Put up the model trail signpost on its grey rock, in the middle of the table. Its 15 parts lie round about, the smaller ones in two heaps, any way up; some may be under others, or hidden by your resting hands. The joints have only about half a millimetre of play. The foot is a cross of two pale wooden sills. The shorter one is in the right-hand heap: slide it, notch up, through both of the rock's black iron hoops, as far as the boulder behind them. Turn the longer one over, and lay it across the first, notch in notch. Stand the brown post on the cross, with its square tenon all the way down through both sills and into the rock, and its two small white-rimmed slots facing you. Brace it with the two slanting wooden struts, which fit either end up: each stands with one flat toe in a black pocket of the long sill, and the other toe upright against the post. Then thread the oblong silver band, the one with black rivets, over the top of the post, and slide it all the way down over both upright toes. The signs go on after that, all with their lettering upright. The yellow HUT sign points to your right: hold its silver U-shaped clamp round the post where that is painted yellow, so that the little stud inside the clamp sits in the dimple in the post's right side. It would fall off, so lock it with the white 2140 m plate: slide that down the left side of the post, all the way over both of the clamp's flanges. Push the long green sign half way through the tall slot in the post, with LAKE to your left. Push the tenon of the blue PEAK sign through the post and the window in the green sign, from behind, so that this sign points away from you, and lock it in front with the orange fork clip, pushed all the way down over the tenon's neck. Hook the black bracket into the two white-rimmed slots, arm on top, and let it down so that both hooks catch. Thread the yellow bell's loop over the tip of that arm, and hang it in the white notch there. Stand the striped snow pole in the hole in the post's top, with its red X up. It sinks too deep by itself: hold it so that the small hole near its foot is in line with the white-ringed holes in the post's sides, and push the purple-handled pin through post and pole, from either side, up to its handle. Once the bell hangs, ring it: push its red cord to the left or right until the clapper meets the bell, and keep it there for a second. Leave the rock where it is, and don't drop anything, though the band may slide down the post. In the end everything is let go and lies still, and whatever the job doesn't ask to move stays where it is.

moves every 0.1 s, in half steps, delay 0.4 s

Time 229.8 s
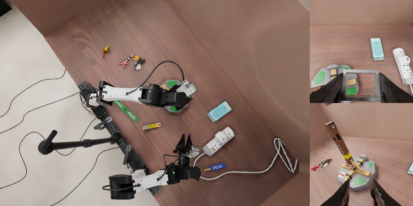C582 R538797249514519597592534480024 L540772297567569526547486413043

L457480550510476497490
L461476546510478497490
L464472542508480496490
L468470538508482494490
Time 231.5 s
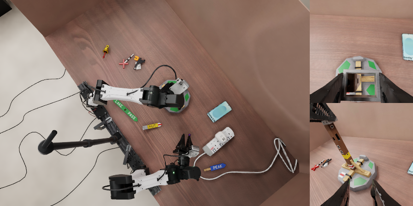C582 R538797249514519597592534480024 L530783307552572546564503424043

L498494502
hold
hold
hold
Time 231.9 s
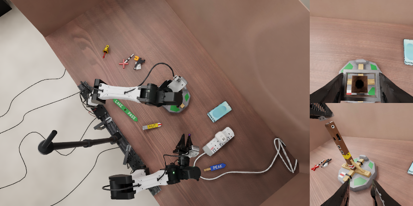C582 R538797249514519597592534480024 L528779310552570549567501426043

hold
L502502498
L500506498500504502490
L500510498
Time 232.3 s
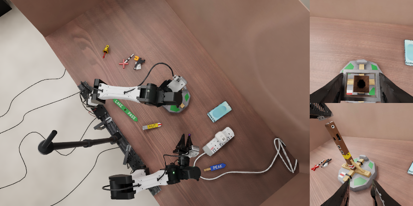C582 R538797249514519597592534480024 L528779310552570549568502426043

L500514498
L500516498
L500518498
L500518498
L500516498
L500514498
L500512498
L500512498
